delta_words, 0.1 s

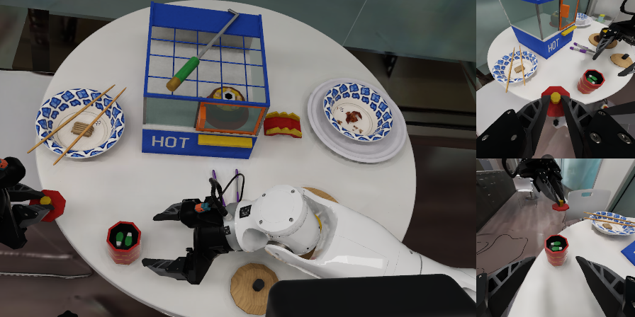R -1 762 301, -83 55 13, 15 -1 99, 69. L -183 731 341, 50 72 48, 69 1 -72, 16. Camera 856, 16 83 53, 98 -19 0

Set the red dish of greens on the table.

R left 7 down 1 away 1 ccw 1 open 1 L right 0 close 16
